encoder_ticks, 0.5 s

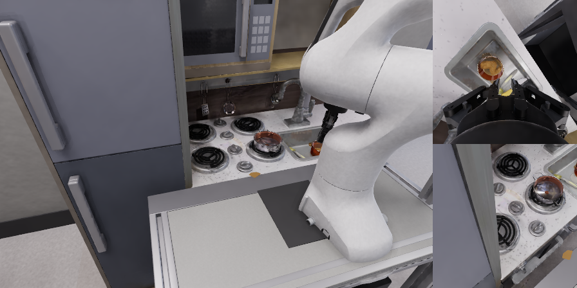R joints -55 14 20 -157 15 167 35, 314 -201 107, 4 14 -99, -76 65 6, 29. Camera -308 359 588, 79 -22 -57, -27 -96 0
1423,2207,2272,261,2216,3949,2450,29

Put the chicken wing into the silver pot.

1186,2344,2393,384,2274,3880,2155,28
